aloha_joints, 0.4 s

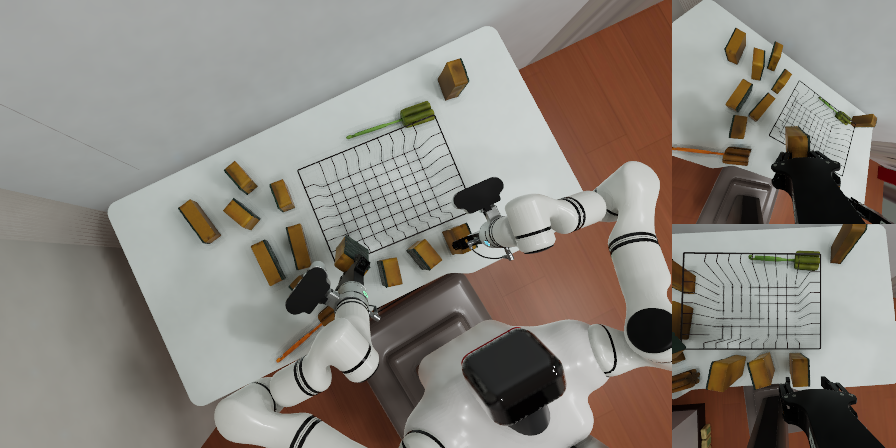R joints 47 90 -117 -118 69 112 84, 229 -158 153, -1 1 -100, -10 -99 -1, 62. L joints -48 -83 106 127 -65 -102 -106, 309 113 234, 32 -22 -92, 38 -86 34, 27. Camera 329 139 1225, 7 -4 -100, -49 -87 0
[-0.846, -1.444, 1.855, 2.223, -1.126, -1.788, -1.843, 0.43, 0.821, 1.566, -2.039, -2.064, 1.196, 1.955, 1.466, 1.00]

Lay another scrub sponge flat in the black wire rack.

[-0.830, -1.518, 1.933, 2.287, -0.890, -1.776, -2.141, 0.32, 0.838, 1.533, -2.060, -2.066, 1.215, 1.924, 1.476, 1.00]
